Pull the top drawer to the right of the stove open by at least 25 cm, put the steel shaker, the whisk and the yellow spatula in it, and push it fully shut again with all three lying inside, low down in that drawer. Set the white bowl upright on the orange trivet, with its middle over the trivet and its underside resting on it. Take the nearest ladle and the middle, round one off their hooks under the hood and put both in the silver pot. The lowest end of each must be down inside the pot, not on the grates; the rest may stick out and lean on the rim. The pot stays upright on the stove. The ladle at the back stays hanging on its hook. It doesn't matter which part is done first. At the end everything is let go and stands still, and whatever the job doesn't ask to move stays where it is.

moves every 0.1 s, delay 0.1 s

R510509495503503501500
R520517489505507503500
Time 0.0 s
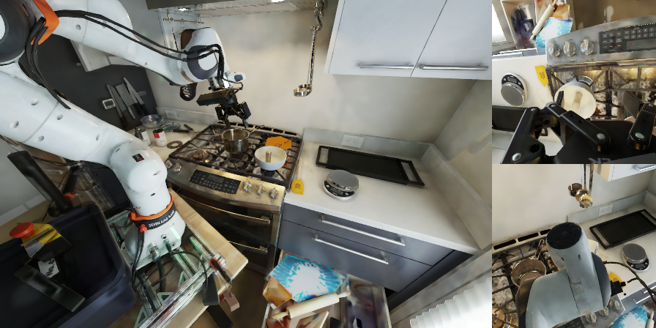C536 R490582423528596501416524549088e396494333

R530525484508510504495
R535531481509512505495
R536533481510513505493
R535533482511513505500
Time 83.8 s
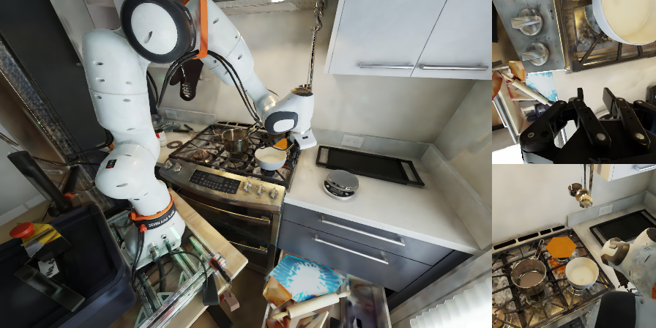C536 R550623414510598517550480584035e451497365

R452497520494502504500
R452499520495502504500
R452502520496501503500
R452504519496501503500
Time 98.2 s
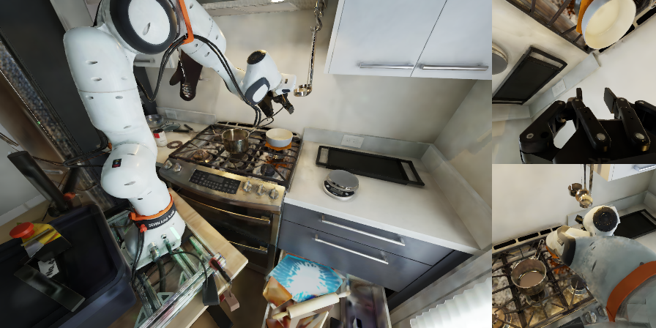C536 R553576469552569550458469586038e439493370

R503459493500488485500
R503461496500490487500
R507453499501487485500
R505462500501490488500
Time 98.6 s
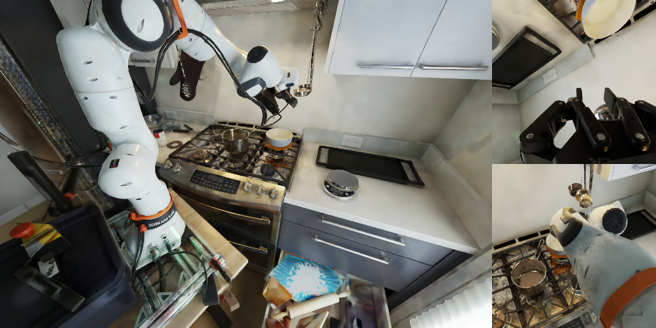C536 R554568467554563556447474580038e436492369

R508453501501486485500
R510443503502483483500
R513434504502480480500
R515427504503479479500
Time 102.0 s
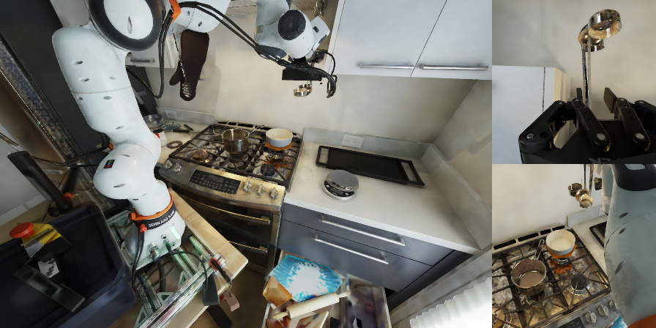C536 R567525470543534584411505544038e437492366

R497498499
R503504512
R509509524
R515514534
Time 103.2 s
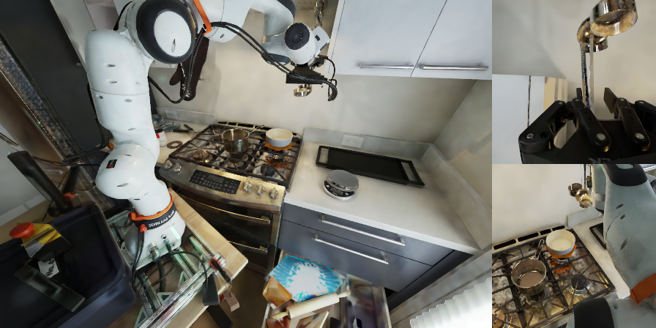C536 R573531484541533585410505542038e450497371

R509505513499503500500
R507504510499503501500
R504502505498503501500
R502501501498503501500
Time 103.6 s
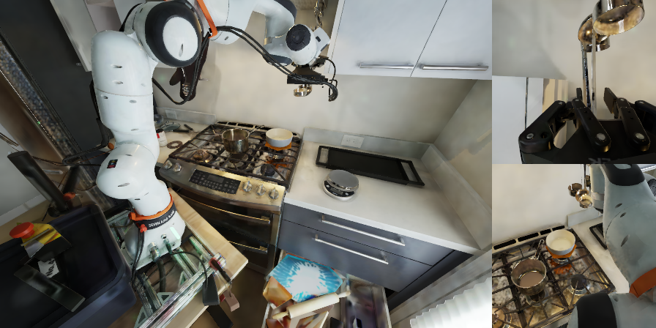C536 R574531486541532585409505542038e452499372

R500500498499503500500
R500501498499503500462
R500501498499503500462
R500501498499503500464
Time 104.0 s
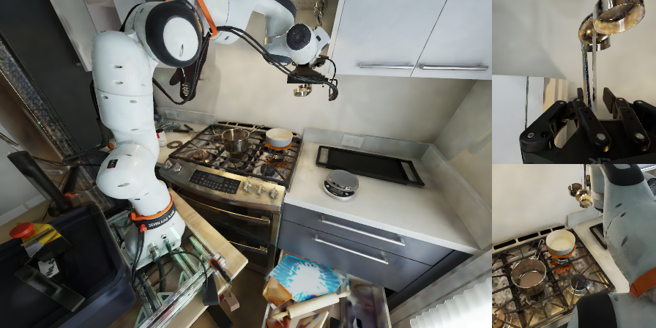C536 R574531487541532585410505542031e452499372

R500501498499503500474
R500501498499503500483
R499502499499502501491
R498502500
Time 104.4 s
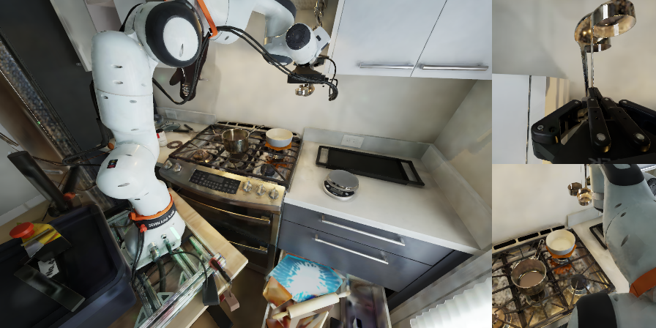C536 R575531486543532584410505543003e452499372

R497503501
R497503500
R497503500
R497503500
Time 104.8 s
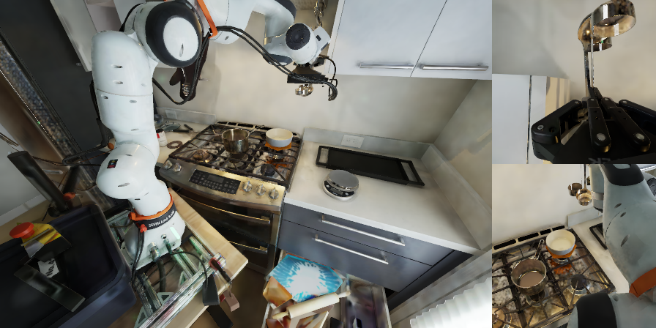C536 R575531486543532584410505544003e452499372

R497503500
R497503500
R497503500
R498502500
R498502500
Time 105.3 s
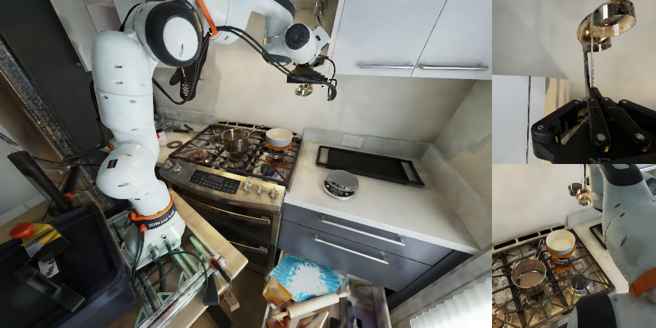C536 R575531486543533584410504544003e452499372

R499502500
hold
hold
R492501503501500505497
R484500507504500511497
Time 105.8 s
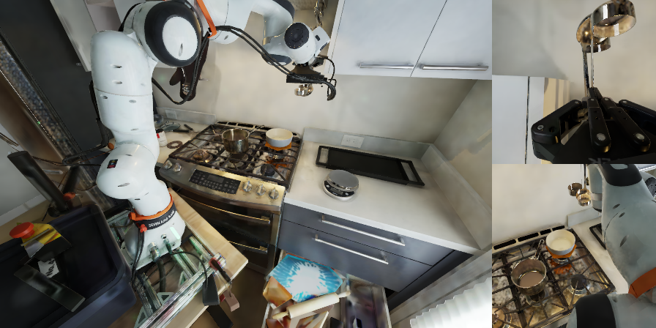C536 R574531486543533584410504544003e451498372

R476497509506500515497
R472494511507499517497
R472491510506498515497
R475488508505498513497
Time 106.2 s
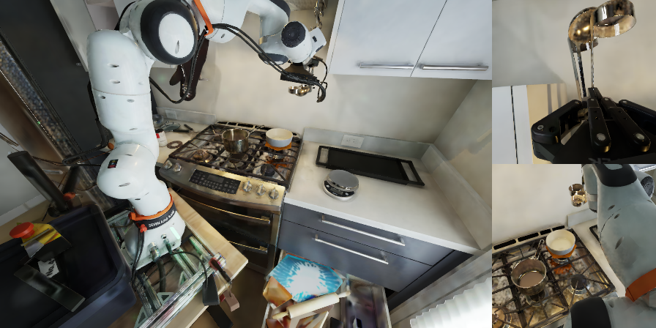C536 R569531489540534585412490546003e449497372

R480486506504498510497
R484485504503498508497
R487485503502498505497
R490485503501498503497
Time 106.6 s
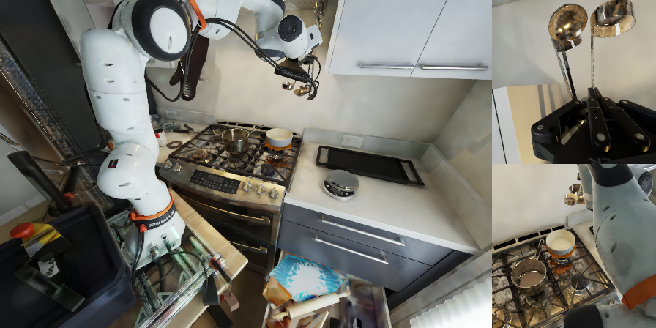C536 R564527491537535586413480546003e446496371

R481489507501497502497
R471494511501496501497
R461505511501491501497
R456513509501487501497
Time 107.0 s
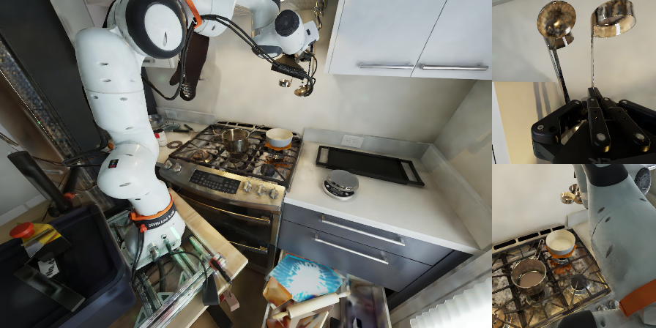C536 R559525493536535587413479545003e444495371

R456521504501483500497
R458525500502480499497
R460526497503478498497
R462525496503477498497
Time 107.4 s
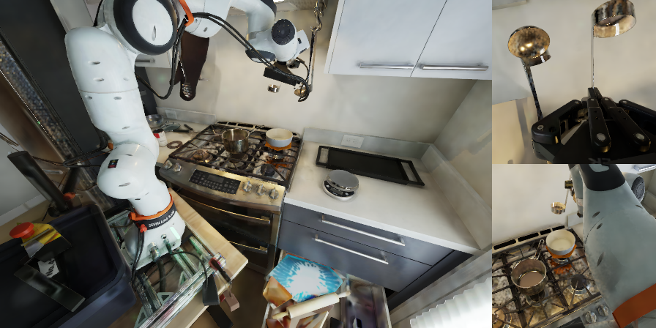C536 R546533496522537590408477531003e440494370

R462523497504477498497
R462521499504477498497
R462520502505477497497
R463520504506478497497
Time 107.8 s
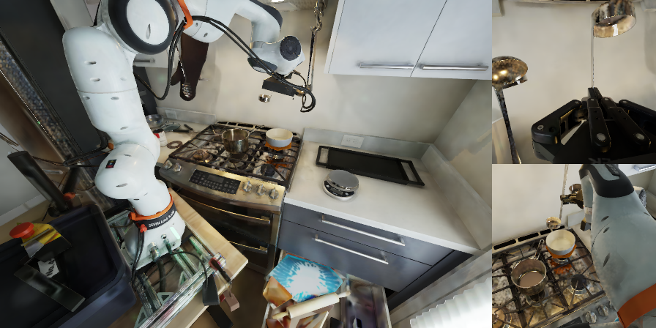C536 R535544495501538592403477511003e440493369

R464521507506478497497
R466522510506478498497
R468522512506477498497
R469523514506477498497
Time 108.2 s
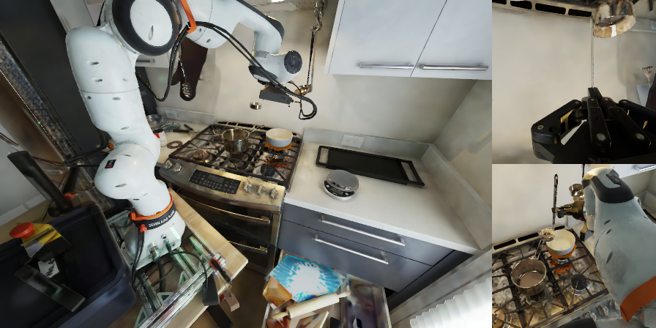C536 R522554496483538591403478491003e442494369

R470523517506477498497
R470522520506477498497
R472519523506477498497
R473518526507478498497
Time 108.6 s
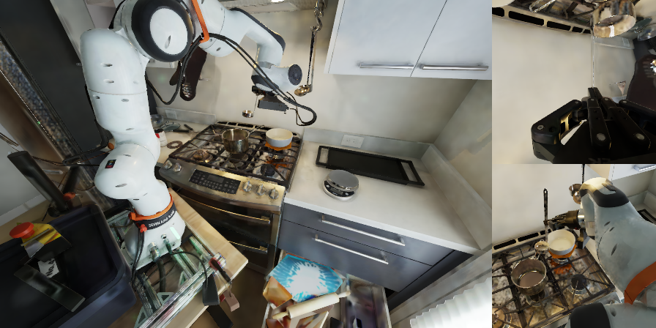C536 R511565498464538585407478471003e449497370

R475517528507478499497
R475518528508478499497
R476519528508478500497e538531524
R477519528508478500497e536533526
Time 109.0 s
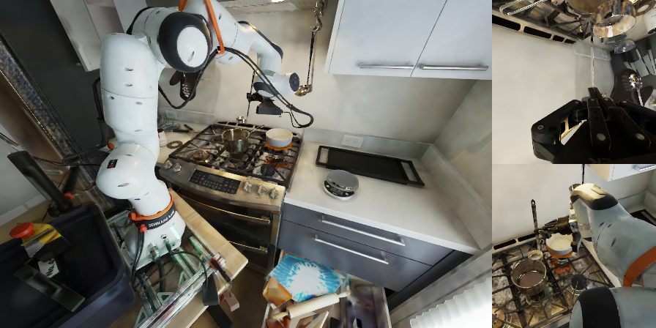C536 R500574503448539576414478453003e456502374

R487511522508484500497
R490509521507485500497
R492507518507486500497
R492506517507486499497
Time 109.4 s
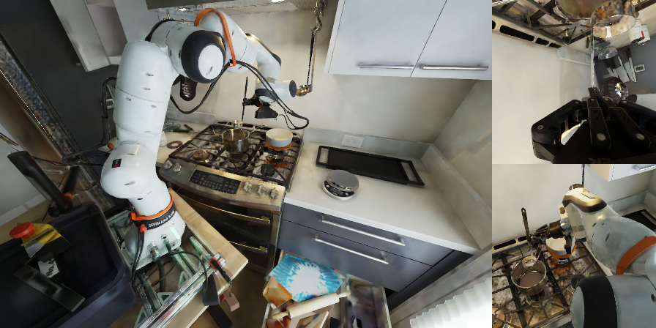C536 R492581508437538568423478441003e462507379

R495503515507489500497
R496503514507490500497
R498501512507491500497
R499500511506492500497
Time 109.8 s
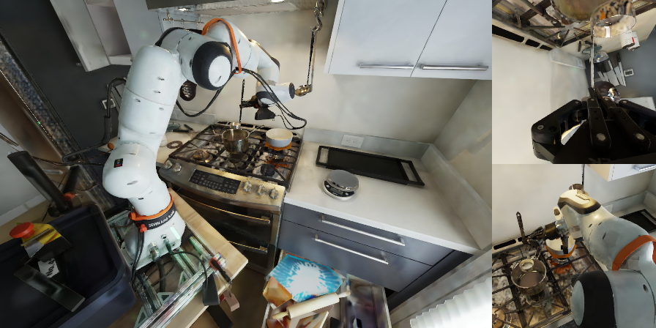C536 R488585510431538562428478434003e466512383

R500499511506492500497
R500499510506493500497
R500499510506493500497
R500499510506493501497
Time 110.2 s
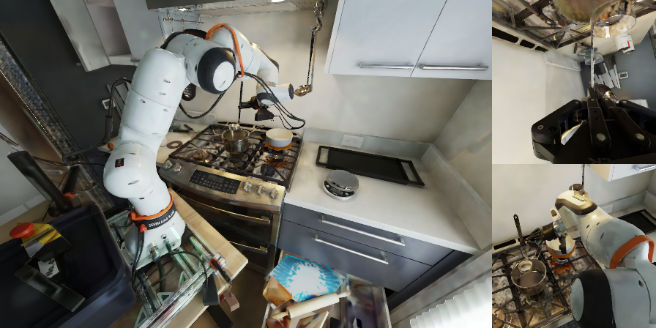C536 R486587512428538559432479430003e467514385

R501498509506494501497
R503497508506495501497
R505495507506496500497
R506494506506496500497
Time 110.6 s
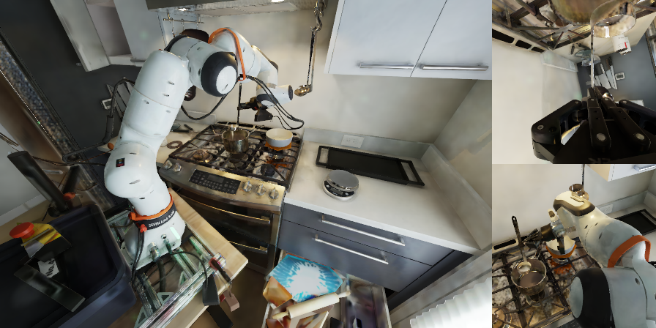C536 R484589513427537557434479428003e468516386

R506493505506497500497
R506493505506497500497
R505493505506497500497
R505493505506497500497
R505493505506497501497
R505493505506497501497
R506493505506497501497
R506493505506497500497
R506493505506497500497
R506493505506497500497
R505493505506497500497
R505493504506497500497
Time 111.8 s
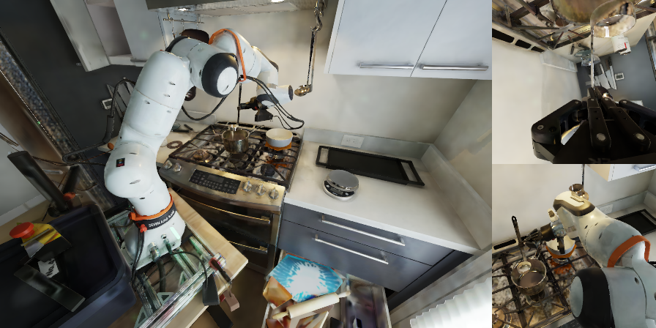C536 R485589513426537556434479427003e469516386

R505494505505498501497
R505495504504498501497
R504495504504498501497
R504495504504499501497
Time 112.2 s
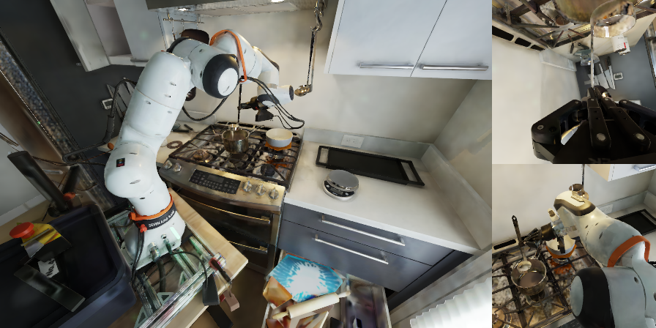C536 R485588513426537556435480427003e469517387

R504495504504499500497
R504494504504499500497
R504494504504499500497
R504494504504499500497
R504494504504499500497
R503495504504499500497
R503495504503499501497
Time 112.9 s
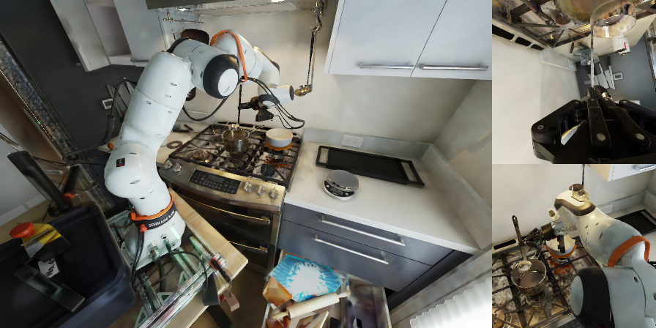C536 R485588513426536556435481426003e469517387

R502496503
R501497503
R501498503
R501498503
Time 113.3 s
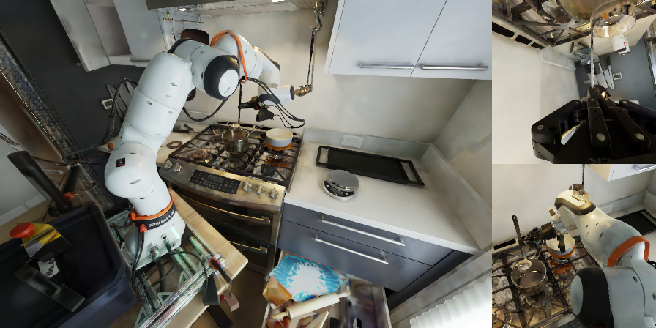C536 R486588514425536556436482426003e470518387

R501497502
R501497502
R501497502
R499511500
R497525497
R494539499
R492548501
R492551506
R492549509
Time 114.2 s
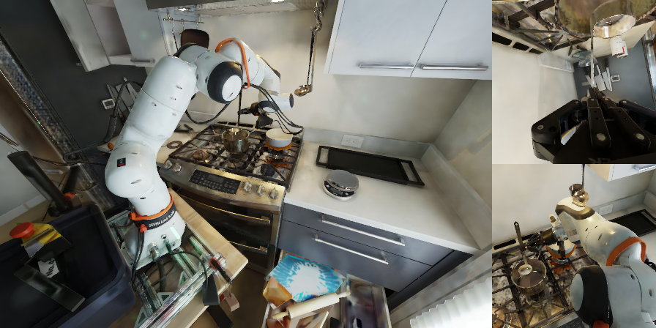C536 R484598513424534555437482424003e472521389

R494536508
R496530508
R499524507
R500521507
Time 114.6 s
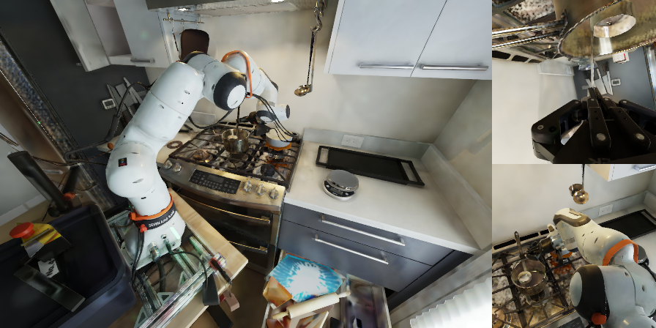C536 R482610514423534555438481424003e474527392

R501518506
R501516507
R502511506
R502510506
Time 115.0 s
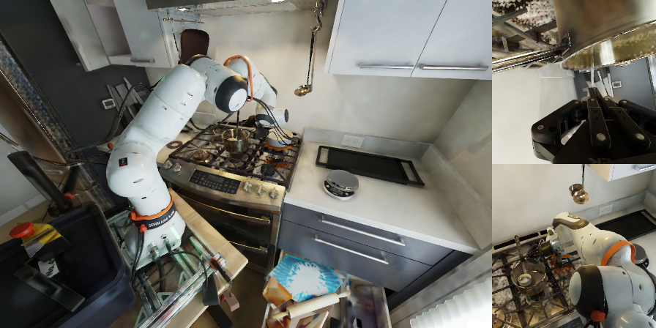C536 R481615515423534555437481424003e475529393

R503509506
R502510507
R502511507
R502511507
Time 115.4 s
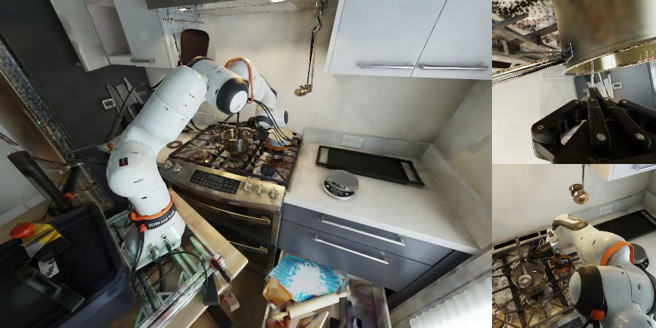C536 R480617515424534555437481424003e476530393

R502508506
R503505505
R504503505
R504502505
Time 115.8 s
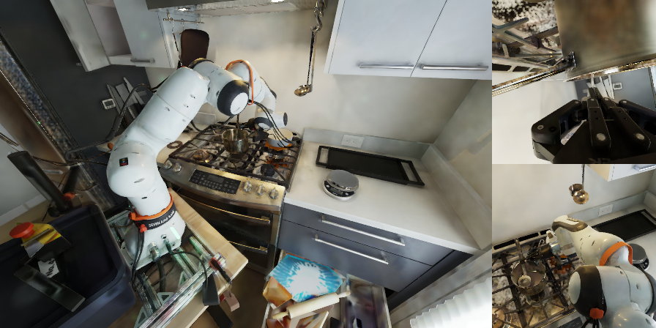C536 R480619515423534555437481424003e476531394

R503502505
R503502505
R502502504
R503502504
R503502504
R503502504
R503502504
R502502504
R502502504
R501501503
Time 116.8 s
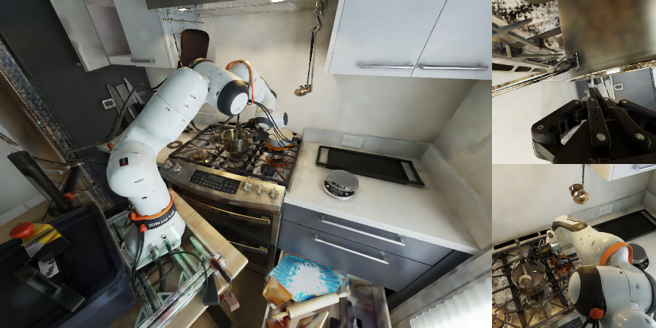C536 R481619516424534555437482425003e476532394

R500501503
R500500502
R501500502
R501500502
R501500502
R501500502
R501500502
R500500502
R500500502
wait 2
R500500502501501500521
R500500502501501500522
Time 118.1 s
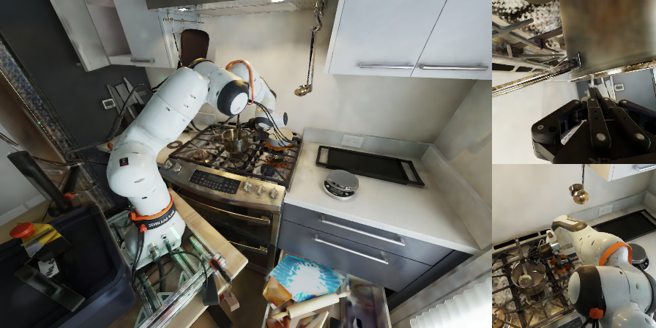C536 R481619516425535556436482425003e476532394

R500500501500500500520
R500500500500500500511
R511495492
R522490483
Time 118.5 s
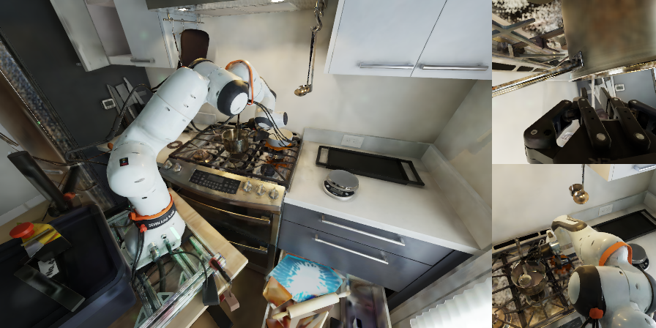C536 R481619517425535556436483425024e476531394

R531484476500502500500
R536478469500502501500
R540467463500508500500
R542458461500513499500
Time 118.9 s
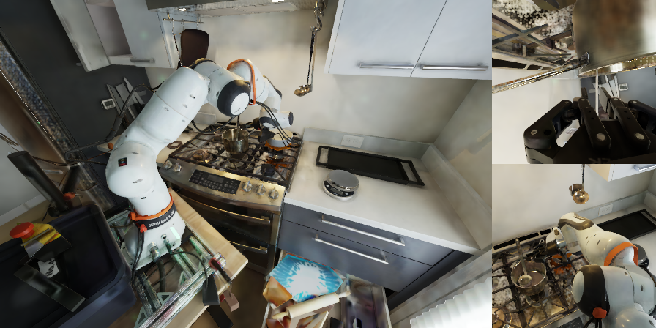C536 R491617513428535560433484428024e477530391

R541449460500519498505
R539447459499524497505
R536448458498526495507
R533451457497527495500
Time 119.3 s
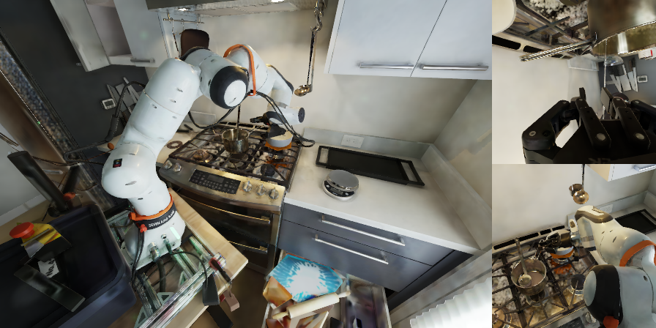C536 R508603506441534574420487442030e475521382

R532453456497528495500
R532455455497528495500
R532456456497528495500
R533456457497528495500
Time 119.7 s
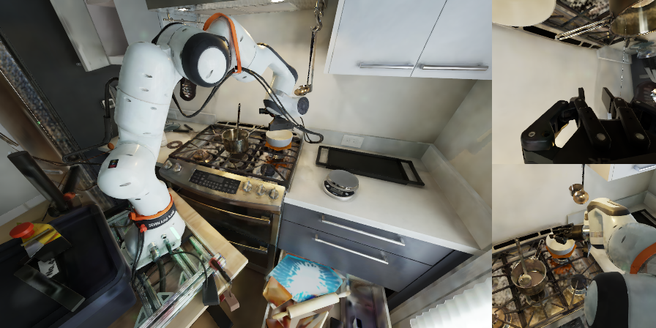C536 R523587498466535587406491467032e464507375

R534454460498528496500
R535452463498528496500
R536449468498528497505
R537447472498529498505
